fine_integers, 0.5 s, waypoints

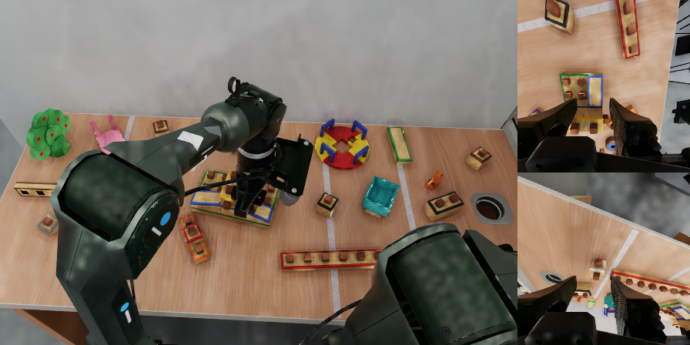R 176 -354 71, 46 5 -89, -29 95 -9, 53. L 286 1 86, 0 3 -100, -98 20 1, 52. Camera -112 -31 712, 58 3 -81, 6 -100 0
17617,-35393,7087,-4251,26239,-279,5307,28605,98,8567,-19812,24153,423,5245

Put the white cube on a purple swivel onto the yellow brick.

17406,-35132,5401,-2139,26092,482,5392,28595,87,8577,-19816,24150,423,5348
